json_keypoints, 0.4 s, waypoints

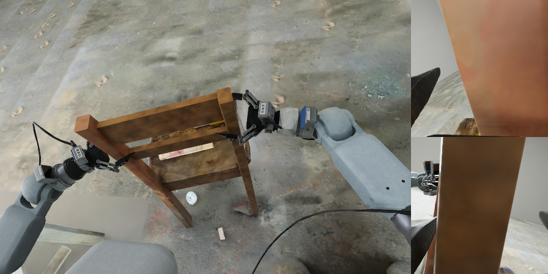R 485 -61 836, 5 99 15, 93 -10 35, 101. L 421 194 831, 50 -85 15, -78 -52 -34, 101. Camera 33 -215 1419, 53 25 -81, 13 -97 -21
{"right": {"points": [478.8, -179.4, 818.0, 428.5, -54.7, 814.5, 541.5, -67.0, 857.1]}, "left": {"points": [361.3, 295.8, 812.1, 373.8, 161.9, 810.1, 469.0, 225.3, 851.0]}}

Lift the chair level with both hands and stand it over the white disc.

{"right": {"points": [487.0, -156.3, 845.0, 452.0, -35.3, 857.1, 526.2, -43.7, 887.4]}, "left": {"points": [343.2, 318.8, 834.8, 381.6, 198.8, 847.2, 439.0, 247.4, 876.7]}}
